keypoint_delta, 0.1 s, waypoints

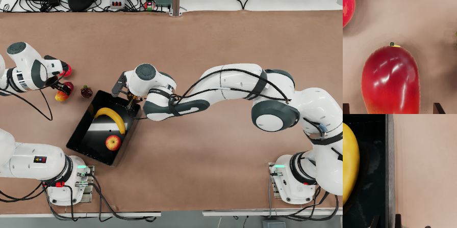R -198 952 409, -33 94 6, 37 7 93, 20. L -574 978 493, -1 100 0, 91 1 -42, 89. Camera 1028, 1 94 35, 100 -1 0

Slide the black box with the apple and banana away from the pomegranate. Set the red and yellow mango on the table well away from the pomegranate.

R499496502507501519492498481 L502529509466499517537500481
